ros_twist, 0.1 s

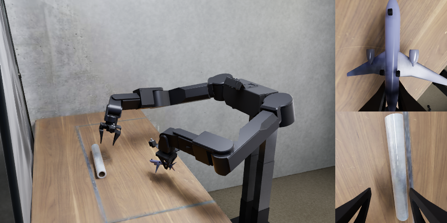R 718 -324 124, 30 10 -95, 92 -29 26, 58. L 522 -53 72, -6 -18 -98, -91 -41 13, 15. Base. Camera 1171 1183 852, -44 -83 -34, -88 47 0

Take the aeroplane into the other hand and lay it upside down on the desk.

right_twist: {linear: {x: 0.055, y: -0.010, z: -0.014}, angular: {x: -0.33, y: -0.16, z: 0.16}}
right_gripper: {position: 0.059}
left_twist: {linear: {x: 0.031, y: -0.018, z: 0.010}, angular: {x: 0.15, y: -0.13, z: -0.06}}
left_gripper: {position: 0.000}
cmd_vel: {linear: {x: 0.000, y: 0.000}, angular: {z: 0.00}}
